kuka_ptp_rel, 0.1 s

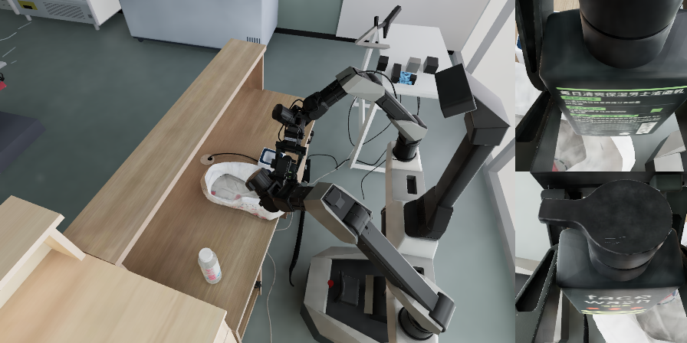R joints 24 132 -98 12 51 -46, 422 -14 232, 4 90 -43, 100 -5 -1, 62. L joints -25 141 -103 8 -57 48, 422 -12 203, -4 -93 -37, -100 5 0, 62. Camera 355 597 982, 16 -60 -78, -97 -25 -1

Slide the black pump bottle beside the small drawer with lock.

R: GRIP(29.2)
L: PTP_REL {A1 -0.01, A2 -0.04, A3 0.05, A4 -0.02, A5 0.05, A6 -0.02}
L: GRIP(22.0)
